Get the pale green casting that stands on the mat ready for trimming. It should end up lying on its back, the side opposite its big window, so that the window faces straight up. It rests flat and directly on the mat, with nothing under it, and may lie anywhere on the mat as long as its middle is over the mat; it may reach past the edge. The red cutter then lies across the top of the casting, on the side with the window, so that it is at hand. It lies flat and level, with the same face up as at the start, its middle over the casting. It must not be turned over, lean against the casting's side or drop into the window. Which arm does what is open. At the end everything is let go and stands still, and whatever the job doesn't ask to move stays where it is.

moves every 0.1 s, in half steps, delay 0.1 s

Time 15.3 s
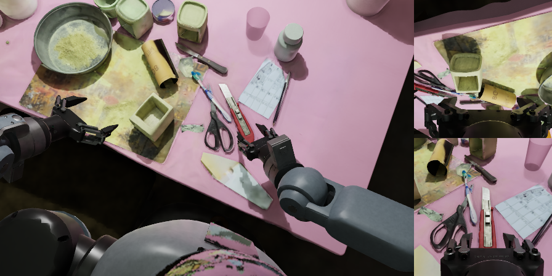C577 R528741312473573562591499541054e623653223 L442707315546574549423506564103e373618200

R496522516
R498516507
R494510508
R494512508
R494512508
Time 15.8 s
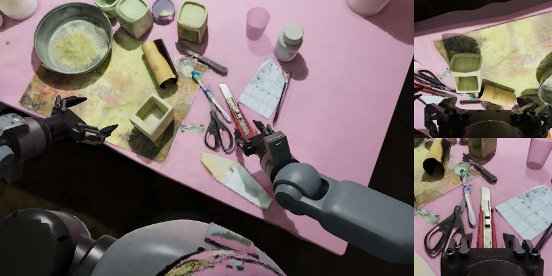C577 R527745316472573563591499541054e620656226 L442707315547574549423506564103e373618200

R496510509
R496510509
R496510509e492516500
R497508505e493514498
R498504500500500500460
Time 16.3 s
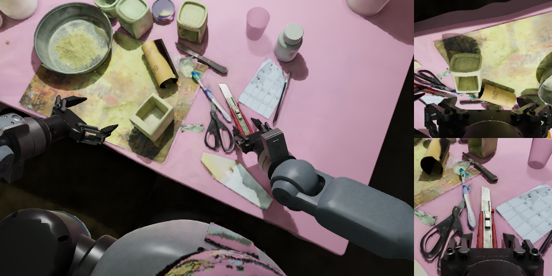C577 R527747318472573563591499541054e619658227 L442707315547574549423506564103e373618200

R498500500502500500460
R498500500502500500460
R498502499500500500466
R498502499500500500466
R498500500500500500466
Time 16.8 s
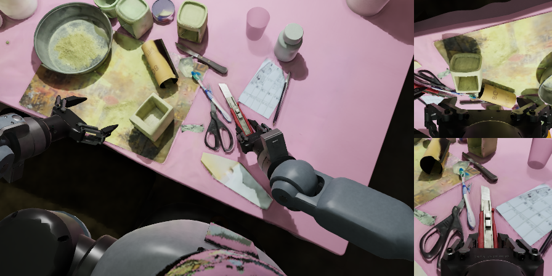C577 R526747318472572563591499541035e619658227 L442707315547574549423506564103e373618200

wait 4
R491468504500498500490
R483434506500494500490
R461404518502486501490
R449398525502482501490
R430404526502478501490
R423414521502478500490
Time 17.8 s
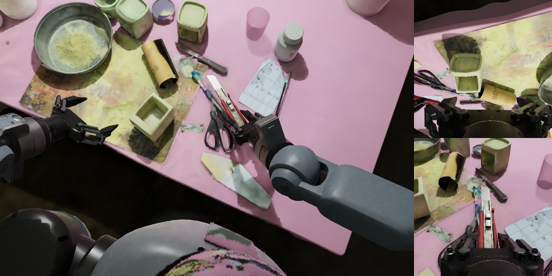C577 R520733320468573560588499548035e620653231 L442707315547574549423506564103e373618200

R424444509502482500490
R424468502500484500490
R430488493498486499490e468476564
R432490499499488496490e463468567
R435496496499488494490
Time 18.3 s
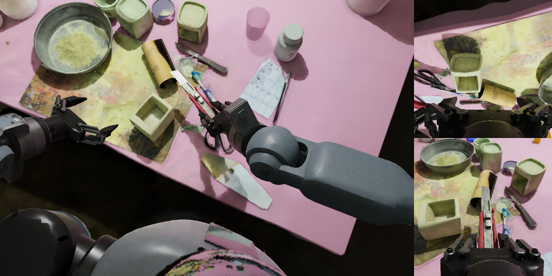C577 R499721321458574553578500562035e612649246 L442707315547574549423506564103e373618200

R430500493499486496490
R456500497500492498490
R456500497500492498490e467464548
R443500496498490499490e455458559
R433496496499488496490
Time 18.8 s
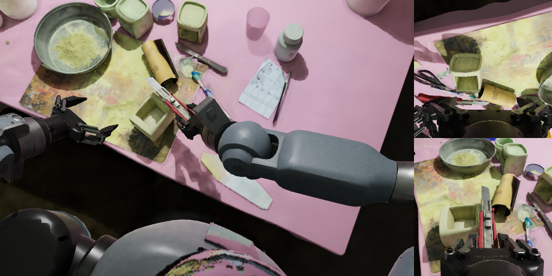C577 R483722318455576547572499569035e602645259 L442707315547574549423506564103e373618200

R456500499500492498490
R465504499500494498490
R467508500500494498490e467478531
R464508495500494498490e465474532
R476506502500496498490
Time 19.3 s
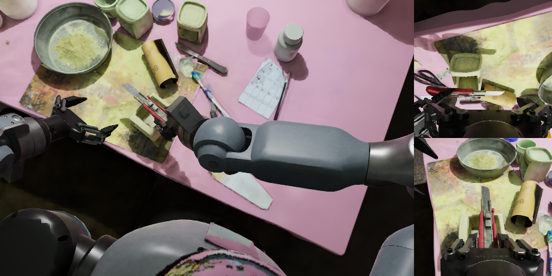C577 R472723317453577543567500574035e593642267 L442707315547574549423506564103e373618200

R482502502
R492508502500498500490
R494512500e492492508
R496514501e490492509
R496510501
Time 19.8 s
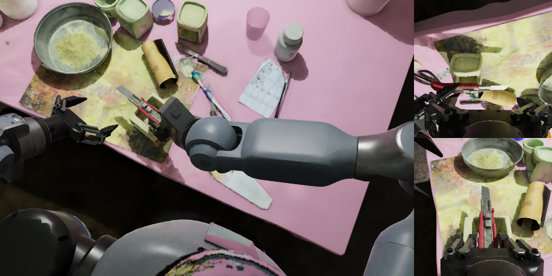C577 R468726316453578541565499576035e589641271 L442707315547574549423506564103e373618200

R499510502
R496512501
R496510501
hold
hold
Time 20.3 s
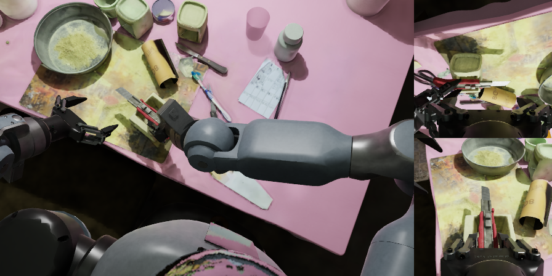C577 R467728317453578541565499576035e587641271 L442707315547574549423506564103e373618200

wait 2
R500498500500498500518
R500500500500498500518
R502500501500500498516
R502500501500500498505
hold
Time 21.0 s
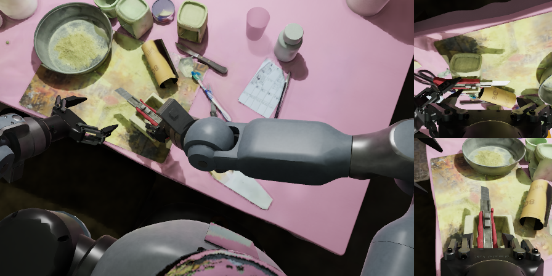C577 R467728317453578541565499576051e587641271 L443707315547574549423506564103e373618200

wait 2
R509470494
R517442485
R532420478
R542418469
R554414462
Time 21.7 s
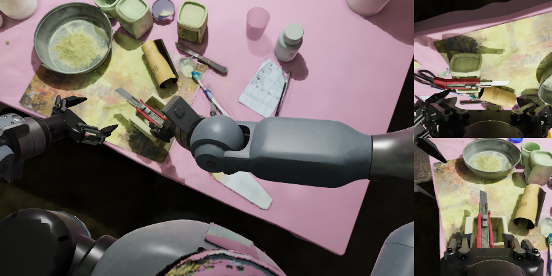C577 R471719314453579541565499576051e592635270 L443707315547574549423506564103e373618200

R559410456
R536444470e537440476
R508480490e507464496
R499502496
R499502496
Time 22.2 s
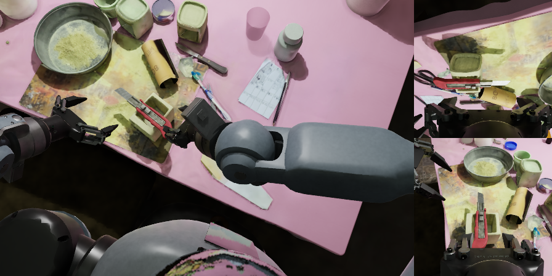C577 R481703308453578541565499576051e603623263 L443707315547574549423506564103e373618200

hold
hold
hold
hold
hold
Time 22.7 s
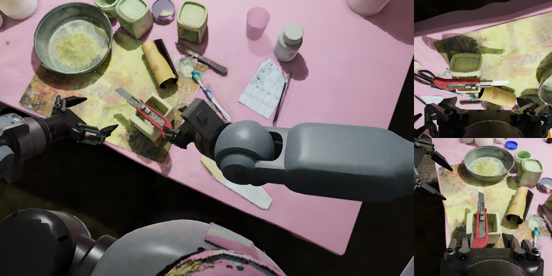C577 R481704308453578541565499576051e603623263 L443707315547574549423506564103e373618200

hold
hold
hold
hold
hold
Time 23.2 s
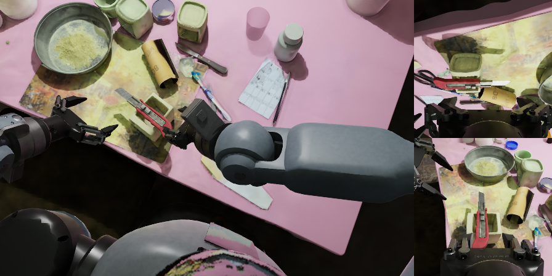C577 R481704308453578541565499576051e603623263 L443707315547574549423506564103e373618200

hold
hold
hold
hold
hold
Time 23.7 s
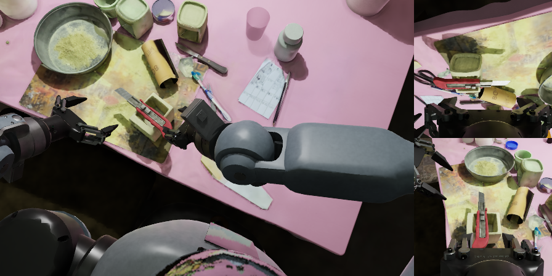C577 R481704308453578541565499576051e603623263 L443707315547574549423506564103e373618200

done
